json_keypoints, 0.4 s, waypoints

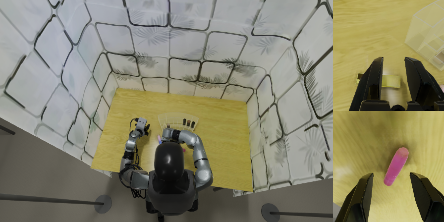R 240 -42 43, -12 -23 -97, 93 -37 -3, 44. L 370 157 87, 76 -35 -55, -42 -91 0, 26. Camera -109 9 1177, 47 2 -88, 1 -100 -2
{"right": {"points": [254.3, -14.4, 158.9, 210.0, -30.1, 43.9, 269.5, -54.0, 42.1]}, "left": {"points": [279.2, 198.8, 154.0, 360.6, 136.6, 87.4, 379.7, 178.3, 87.6]}}

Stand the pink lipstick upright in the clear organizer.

{"right": {"points": [260.2, -16.0, 164.9, 217.2, -30.5, 49.1, 277.3, -56.3, 48.4]}, "left": {"points": [278.7, 199.0, 153.9, 360.5, 137.5, 87.3, 379.1, 178.4, 87.5]}}
